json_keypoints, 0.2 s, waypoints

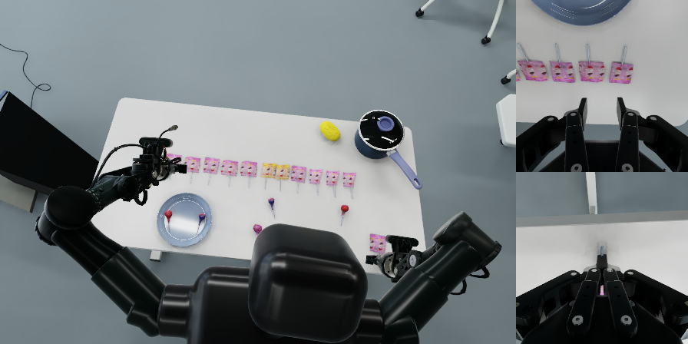R 223 -376 15, 30 -2 -96, 6 100 0, 2. L 434 344 172, 42 -1 -91, 0 100 -1, 39. Camera -9 32 1268, 38 2 -92, 9 -100 1
{"right": {"points": [187.1, -373.8, 129.9, 221.9, -387.2, 15.3, 223.3, -365.0, 15.3]}, "left": {"points": [383.4, 344.3, 280.5, 434.1, 373.2, 171.5, 434.4, 314.0, 172.1]}}

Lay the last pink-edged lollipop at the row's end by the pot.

{"right": {"points": [185.9, -373.1, 137.2, 220.3, -385.0, 22.4, 221.5, -365.1, 22.4]}, "left": {"points": [383.5, 344.2, 280.6, 434.2, 373.3, 171.6, 434.5, 313.4, 172.2]}}
